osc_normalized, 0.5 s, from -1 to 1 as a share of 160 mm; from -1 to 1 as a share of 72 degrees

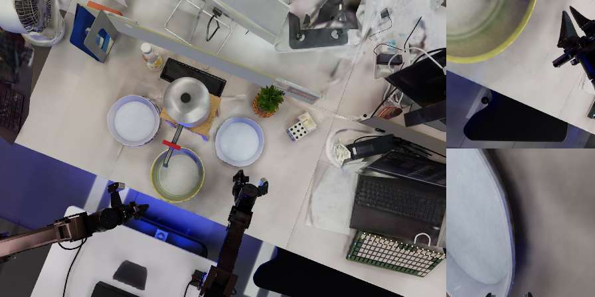R 447 -255 56, 63 27 -73, -68 -26 -69, 12. L 220 15 253, 43 -55 -72, 44 -57 70, 30. Camera 426 -190 1514, 6 2 -100, 36 -93 0

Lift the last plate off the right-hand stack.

[0.112, 0.057, -0.127, 0.000, 0.000, 0.000, 0.70, 0.000, 0.000, 0.000, 0.000, 0.000, 0.000, 0.29]
